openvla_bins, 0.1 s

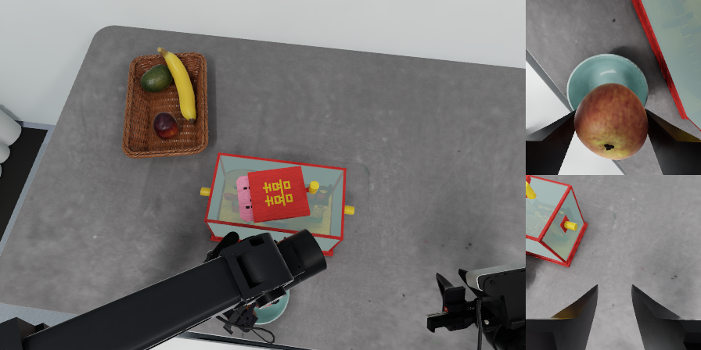R 300 165 531, -11 -29 95, 99 -15 6, 35. L -3 205 615, 1 38 93, 61 -74 30, 70. Camera 765, 0 -38 -92

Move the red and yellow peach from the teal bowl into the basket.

128 128 128 128 128 128 103 128 123 117 128 128 128 169
